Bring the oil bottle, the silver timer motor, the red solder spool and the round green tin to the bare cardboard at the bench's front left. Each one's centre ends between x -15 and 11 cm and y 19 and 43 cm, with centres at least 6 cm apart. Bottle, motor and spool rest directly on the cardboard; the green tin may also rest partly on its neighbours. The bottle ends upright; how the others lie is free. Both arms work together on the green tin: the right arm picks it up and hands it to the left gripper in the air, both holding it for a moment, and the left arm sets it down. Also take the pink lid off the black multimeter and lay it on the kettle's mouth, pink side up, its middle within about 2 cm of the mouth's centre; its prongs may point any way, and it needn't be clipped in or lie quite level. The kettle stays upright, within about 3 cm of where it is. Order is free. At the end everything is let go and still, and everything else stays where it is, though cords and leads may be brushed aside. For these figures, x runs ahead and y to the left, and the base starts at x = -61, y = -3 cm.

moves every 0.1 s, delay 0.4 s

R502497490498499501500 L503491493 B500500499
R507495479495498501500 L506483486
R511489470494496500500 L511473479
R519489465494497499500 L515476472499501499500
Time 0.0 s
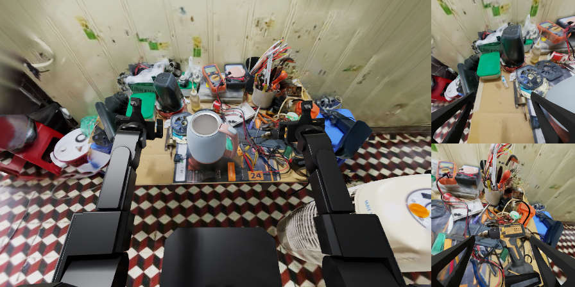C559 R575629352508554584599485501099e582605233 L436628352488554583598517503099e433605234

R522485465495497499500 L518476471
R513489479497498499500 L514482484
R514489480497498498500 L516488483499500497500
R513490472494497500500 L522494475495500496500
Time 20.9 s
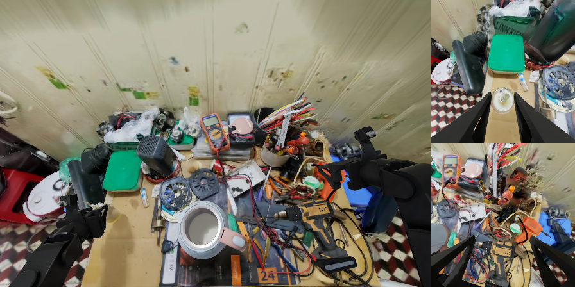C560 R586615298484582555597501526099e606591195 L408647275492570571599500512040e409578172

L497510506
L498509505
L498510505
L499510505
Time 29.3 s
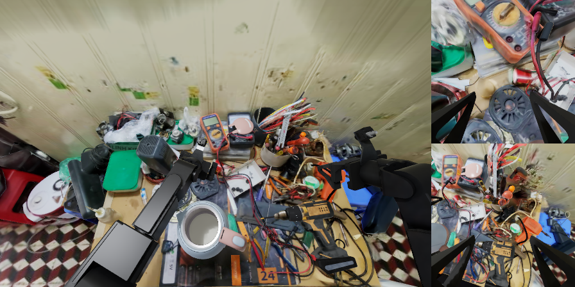C560 R586615298484582555597501526099e606591195 L489660320522582553592500461095e435607231

L496500500501502502500e471488525
L492500501e471486527
Le474485530
L502500497e476483534
L497501498e475480536
L494501498e476478538
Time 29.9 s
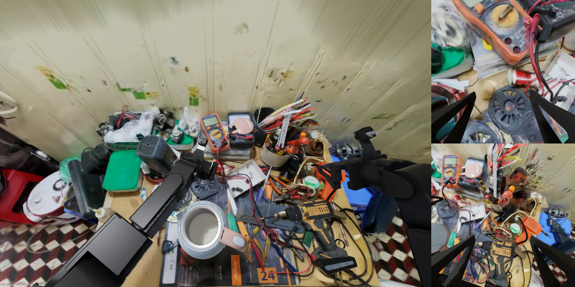C560 R586615298484582555597501526099e606591195 L488660320522582553592500461095e429604237

L495503497e480477540
L496503496e483476541
L494504497e486475541
L492504497e489473541
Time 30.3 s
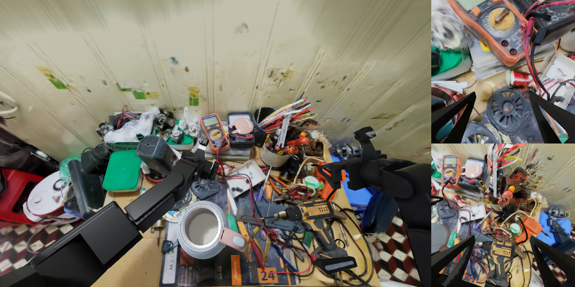C560 R586615298484582555597501526099e606591195 L490659321524581553592499460095e423599248

L491504498499499503500e492472542
L492504498e495471542
L493503498e499471542
L491503498e501470541
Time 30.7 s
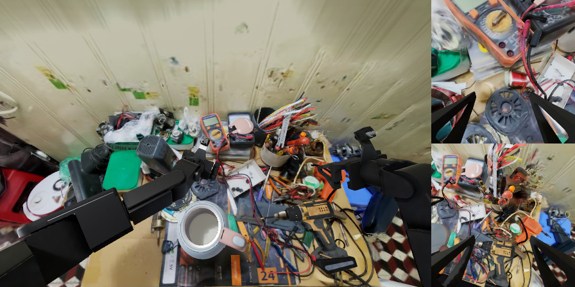C560 R586615298484582555597501526099e606591195 L491659320525581553591499459095e419591262

L490503499e504469540
L490503500e506471537
L491503500
L492503498
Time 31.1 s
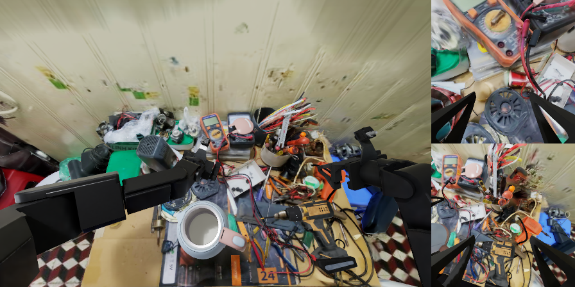C560 R586615298484582555597501526099e606591195 L492659320525581553591498459095e419584272

L493503498
L495501500
L496499502
L498501500
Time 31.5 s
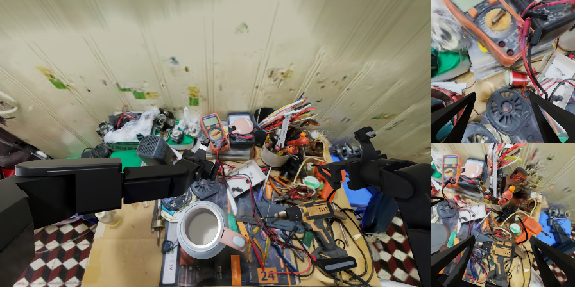C560 R586615298484582555597501526099e606591195 L491659320524582553591500459095e420578280

L499502498
L499502499
hold
hold
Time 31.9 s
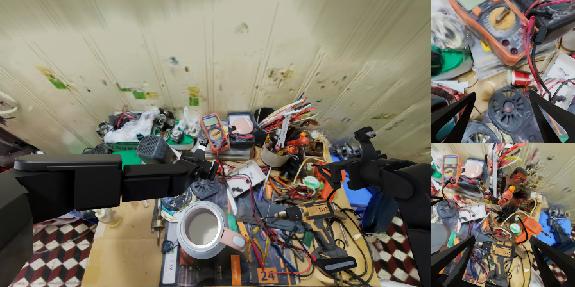C560 R586615298484582555597501526099e606591195 L490659320523581553591501459095e420577281

hold
hold
L503508502500496500500
L507516504500492499500
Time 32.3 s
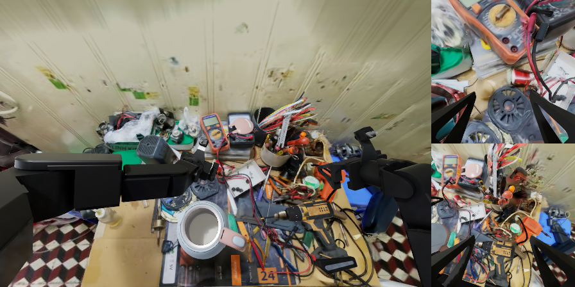C560 R586615298484582555597501526099e606591195 L490659320523582553591500459095e420577282

L517525503499490499500
L524530499498489499500
L528524495497493500500
L528514496498496500500
L526508497
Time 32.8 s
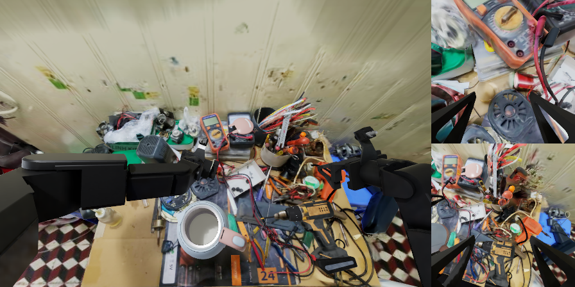C560 R586615298484582555597501526099e606591195 L491663323519581556594501467095e425580282

L525508495499500499500
L519508493
L512512494498503499500
L507515494498506499500
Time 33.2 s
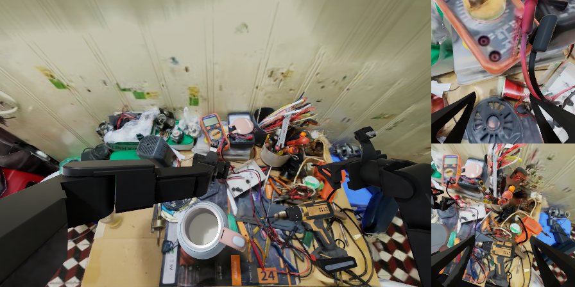C560 R586615298484582555597501526099e606591195 L503668324515581557596501472095e437585281

L502515496499505501500
L502513497500505501500
L504509497500503500500
L505508497499503500500
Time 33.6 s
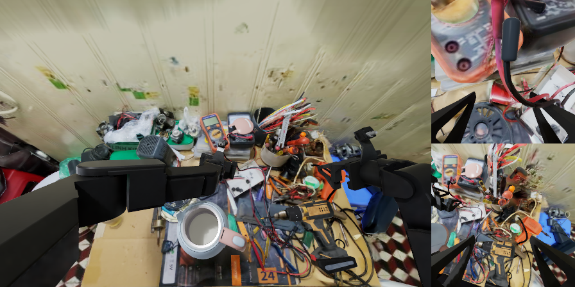C560 R586615298484582555597501526099e606591195 L507670324519581555595499469095e441586281

L506509497499505500500
L504510497500506500500
L503507499500504501500
L501503500
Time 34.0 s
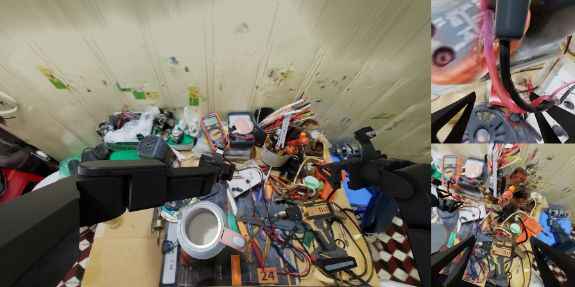C560 R586615298484582555597501526099e606591195 L506674324521582554593499464095e442586282

L504500501
L505499501
L505499501
L505499501
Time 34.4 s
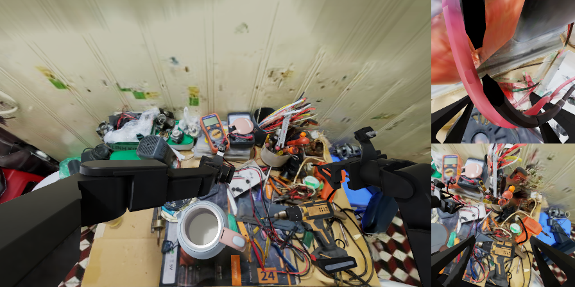C560 R586615298484582555597501526099e606591195 L506677323523582552592500460095e442586282

L504499500
L502500500
hold
hold
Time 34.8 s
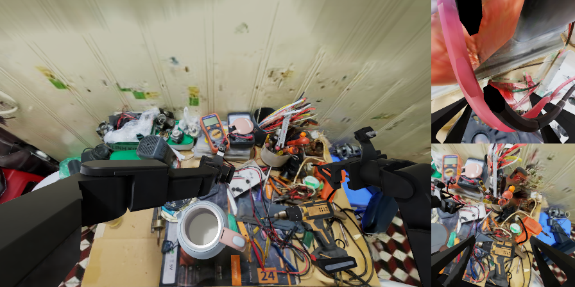C560 R586615298484582555597501526099e606591195 L507677323523582552591500459095e443586282

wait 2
L501500500500500499460
L500500500500500499460
L499500500500499500460
L498501500500499500460
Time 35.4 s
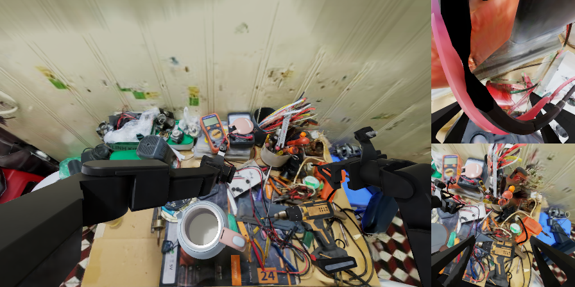C560 R586615298484582555597501526099e606591195 L507676323524582552591500459088e443586282

L499501499500499500460
L499501499500500500460
L493492496
L486484494
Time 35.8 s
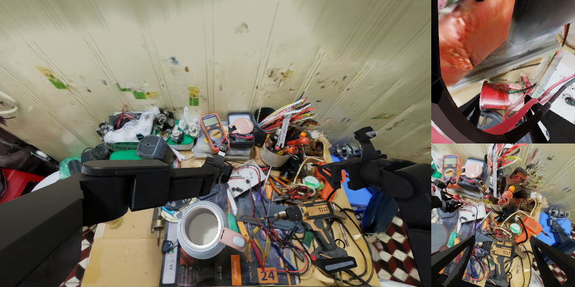C560 R586615298484582555597501526099e606591195 L508676323524582552591499459067e443586282

L475480494
L468479499
L466480501
L470468497
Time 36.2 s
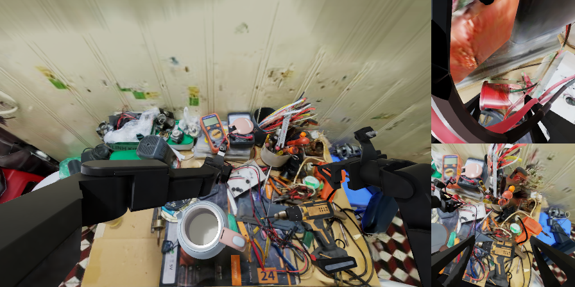C560 R586615298484582555597501526099e606591195 L505675321523582552592500460067e439585282

L474455491
L486443489501502497490
L494441489501502497490
L503453489501503497490
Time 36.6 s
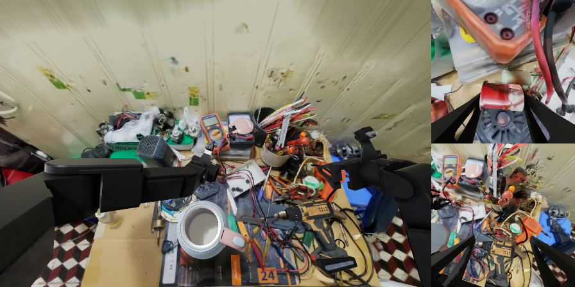C560 R586615298484582555597501526099e606591195 L491668321521583552592501461067e425580281

L504464490501503497490
L501482493
L499492497
L499497499
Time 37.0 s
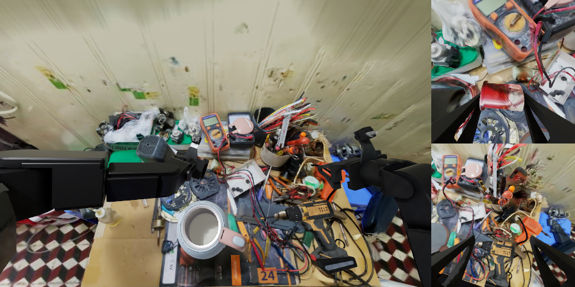C560 R586615298484582555597501526099e606591195 L485649318522582553592501461067e413572281

L499497500
L499497500
L499496500
L499497500
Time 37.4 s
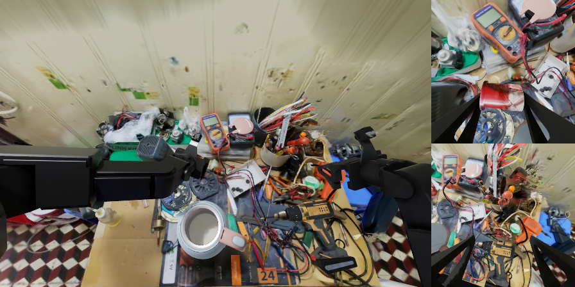C560 R586615298484582555597501526099e606591195 L485645316523582553592500460067e411570282

L499498500
hold
hold
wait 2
L494492495
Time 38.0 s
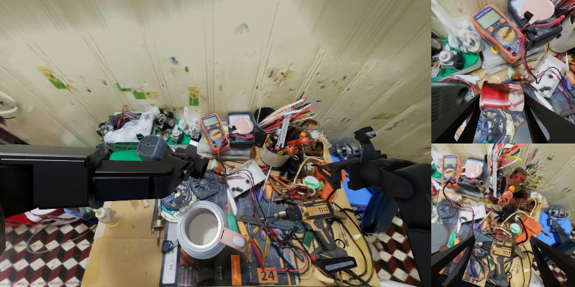C560 R586615298484582555597501526099e606591195 L485644316524582553591500459067e409568281

L487485489
L478474479
L473467472
L474474470499499499490
L476484473499497498490
L477492473499497498490
L485499478498498499490
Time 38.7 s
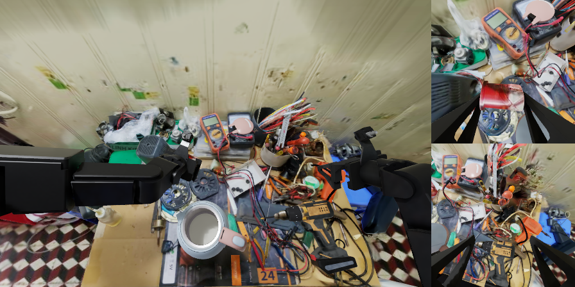C560 R586615298484582555597501526099e606591195 L474634309521582554592501461067e401563277

L483507477497495500490
L481509478499493499490
L473513470497492499490
L478510479497494500490
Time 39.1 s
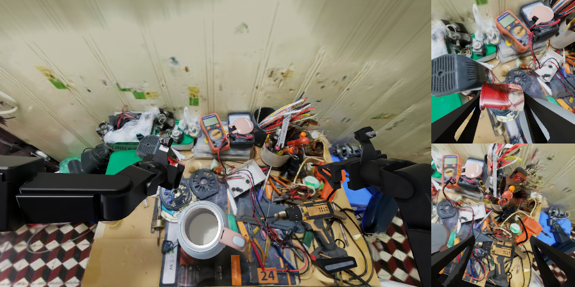C560 R586615298484582555597501526099e606591195 L465630302520581555593501464067e392559271

L481509483498494500490
L480510481499492498490
L471516472498491499490
L477513479498494501490
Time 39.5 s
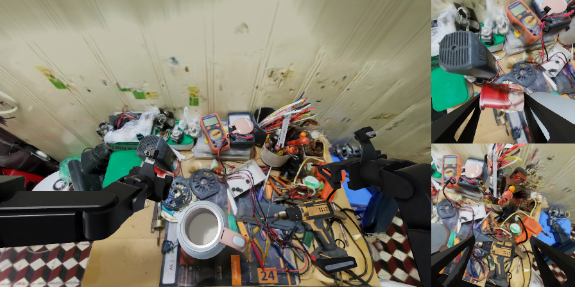C560 R586615298484582555597501526099e606591195 L456633295515582556596502472067e387560262

L481514482498494501490
L480515481499494500490
L472522471497493501490
L475517479497494502490
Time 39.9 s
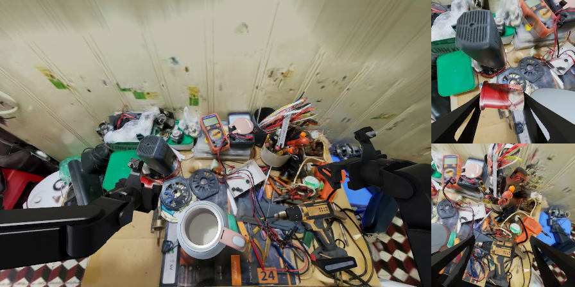C560 R586615298484582555597501526099e606591195 L448636287511582557598501480067e382559254

L480518481498496501490
L482519478500496500490
L473527467497495502490
L479521476497496503490
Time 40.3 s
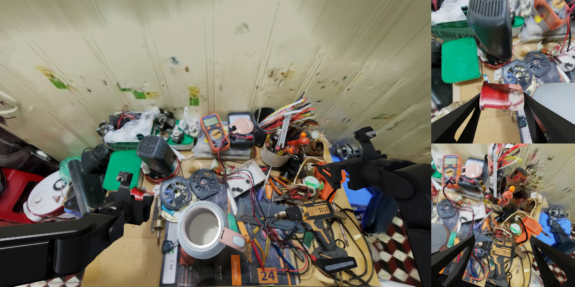C560 R586615298484582555597501526099e606591195 L441641280507582557599500487067e380559247

L482520480498498503490
L487523478
L482531467498498502490
L485523475497498502490
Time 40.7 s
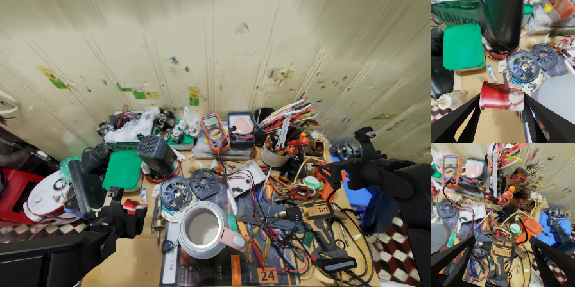C560 R586615298484582555597501526099e606591195 L436647272506582557600499490067e378559242

L488525481497498501490
L492530484
L490534479498499502490
L492533483497499502490
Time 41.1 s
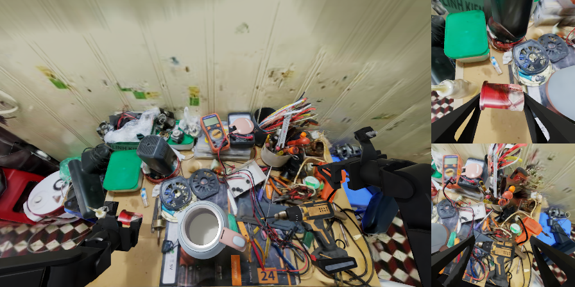C560 R586615298484582555597501526099e606591195 L431654265505581558600500491067e378561238

L495529490
L496526491
L497522490
L497517490
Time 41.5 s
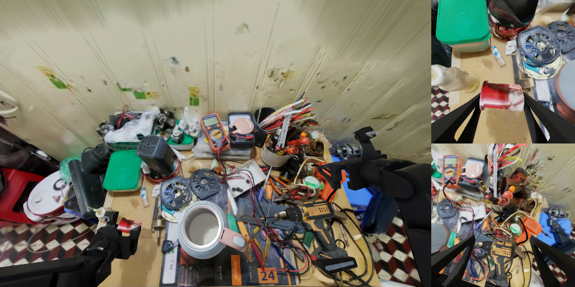C560 R586615298484582555597501526099e606591195 L429664262506581558600499490067e381566236

L498515490
L499514490
L499514490
L499514490
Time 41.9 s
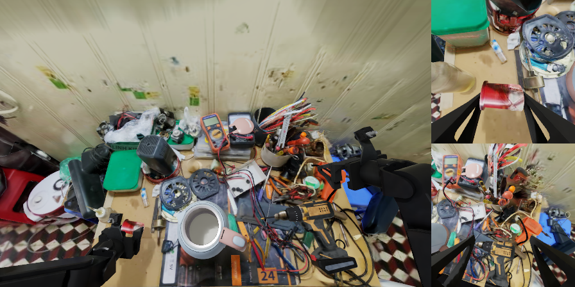C560 R586615298484582555597501526099e606591195 L429669262506581558600500490067e383569236

L499514490
L499514490
L499511490
L499508490
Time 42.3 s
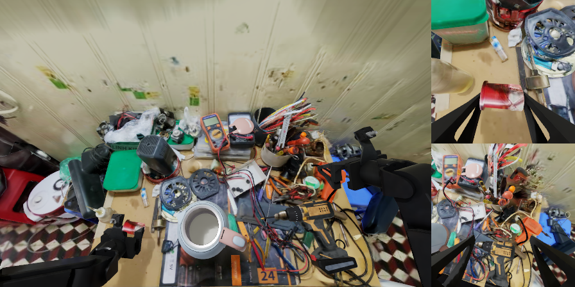C560 R586615298484582555597501526099e606591195 L429672262506581558600500490067e384571237

L499506490
L500506490
L500506490
L500504493
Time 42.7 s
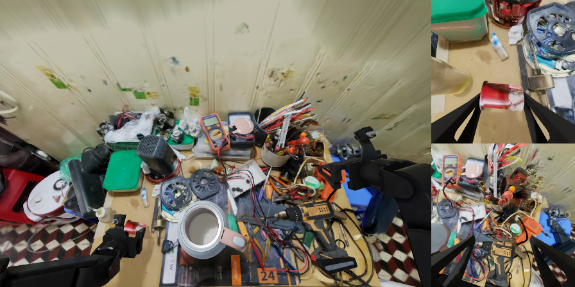C560 R586615298484582555597501526099e606591195 L428674262506581558600500490067e385572236

L500502498
hold
hold
hold
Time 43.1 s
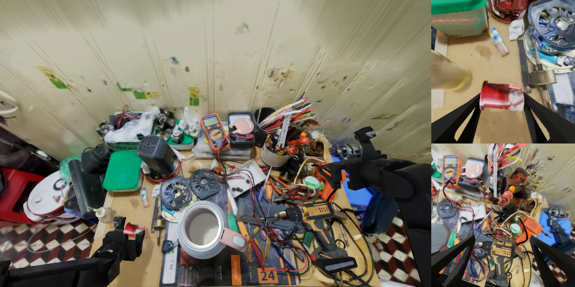C560 R586615298484582555597501526099e606591195 L429676260505582557600500491067e385573236

L501500500501500500517
L500500500500500500517
L500500500500500500516
hold
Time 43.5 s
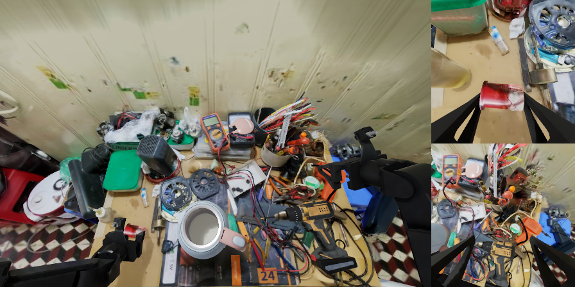C560 R586615298484582555597501526099e606591195 L428676260505582557600500491067e385573236

hold
hold
hold
L500489500
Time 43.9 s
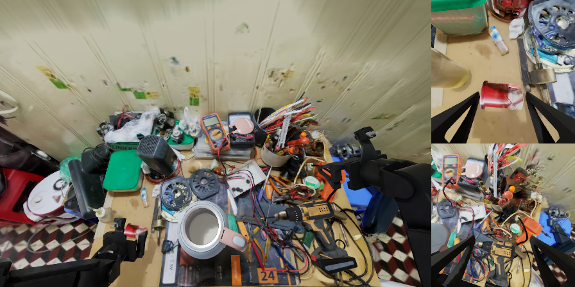C560 R586615298484582555597501526099e606591195 L429676260505582557600500491082e385573235

L500478500
L502460501
L502448501
L509442509500501498492
L517442517501501497492
L527445531503501496495
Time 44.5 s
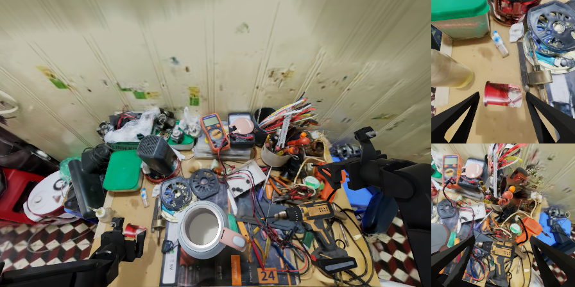C560 R586615298484582555597501526099e606591195 L427669259503582557600502492082e382568235

L528448538503501497500
L529450541503501496500
L528451539503501497500
L526453541503502498500
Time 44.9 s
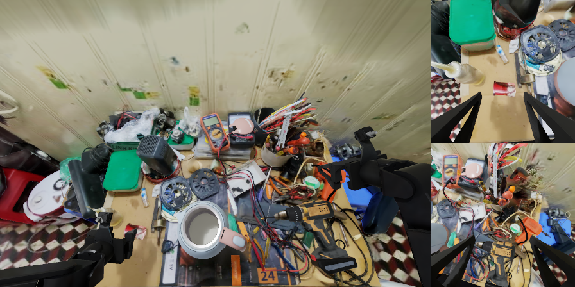C560 R586615298484582555597501526099e606591195 L430650262502584555600503493074e377559237

L529455541502503497500
L528464537501503497500
L525472534500504497500
L519477531499504499500
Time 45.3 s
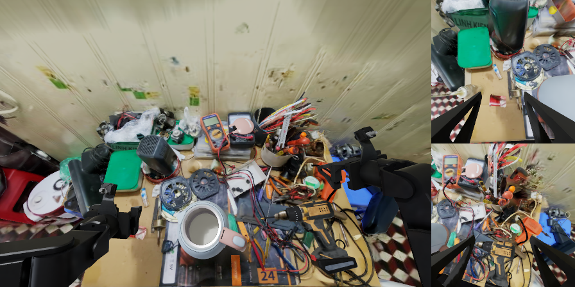C560 R586615298484582555597501526099e606591195 L437633277501583555600503494074e377555245

L516479534500504500500
L517482536499505500500
L514485537498505501500
L510489540498505502500
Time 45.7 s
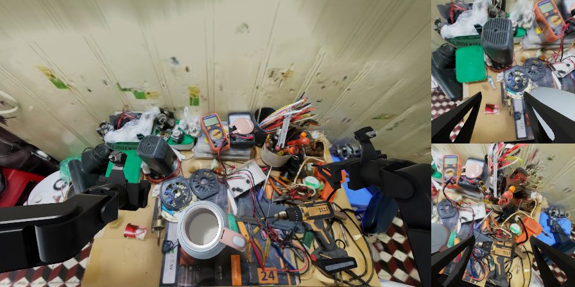C560 R586615298484582555597501526099e606591195 L446622292504585552600501490074e381552257

L507494539497505503500
L506496540496505503500
L505497541495505503500
L503498543496504503500
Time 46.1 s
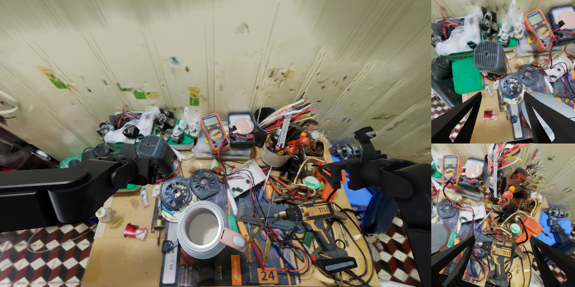C560 R586615298484582555597501526099e606591195 L452617303509587548599499483074e384548267

L502500543496504504500
L502501542495504504500
L503500543495504503500
L501500544496504504500
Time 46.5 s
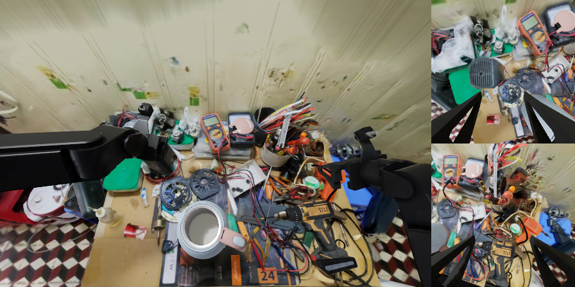C560 R586615298484582555597501526099e606591195 L456616317511591539597499475074e388542276

L499507542496504504500
L499513540496503503500
L496516537496502504500
L493524527498500504500
